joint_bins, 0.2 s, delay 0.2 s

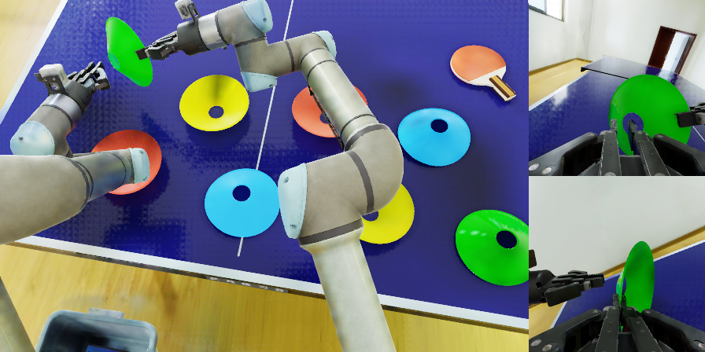R joints 108 -21 33 -141 -26 160, 760 349 216, -3 94 -33, 89 -13 -44, 3. L joints 96 -57 112 -216 -102 -187, 723 460 205, 94 -11 -33, -5 -98 19, 18. Camera -3 24 1023, 47 3 -88, 1 -100 -3

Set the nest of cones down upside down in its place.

128 128 128 128 128 128 1 128 130 126 130 129 129 53
